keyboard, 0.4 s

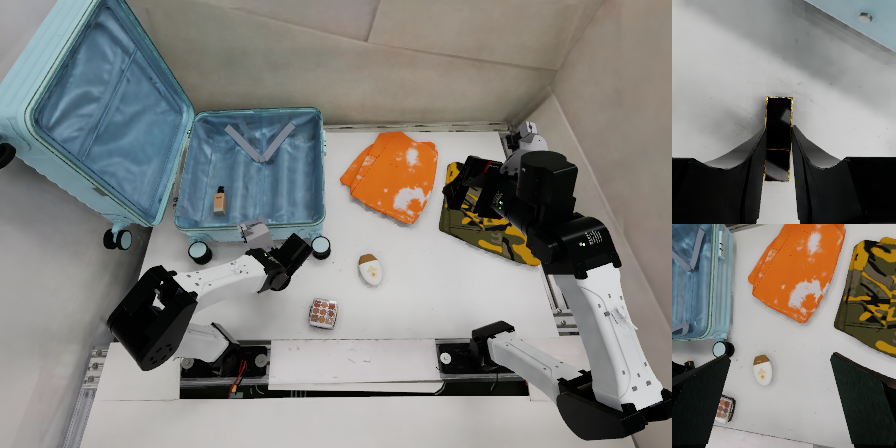R 256 593 425, -20 47 86, 95 30 6, 95. L -195 908 391, -38 73 57, 86 5 51, 22. Camera 941, -1 86 51, 100 1 0

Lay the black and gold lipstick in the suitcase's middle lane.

L> d4 r14 w4 i1 l1 x16
